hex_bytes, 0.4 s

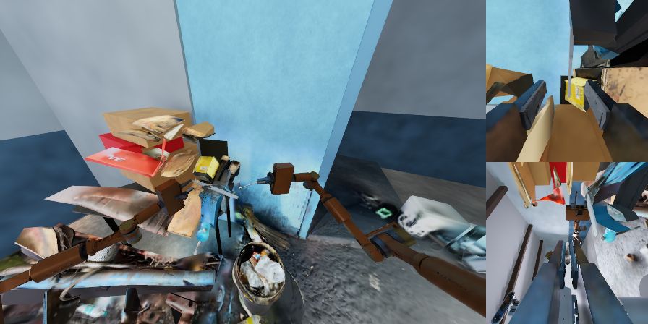R 79 390 512, -99 -1 -17, -1 100 0, 4. L -274 455 559, 54 0 84, 1 100 -1, 39. Base. Camera 739, 0 49 87, 100 0 0

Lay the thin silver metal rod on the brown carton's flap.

800800800800800800FFF8A07947627FB7DB7598D9800800800
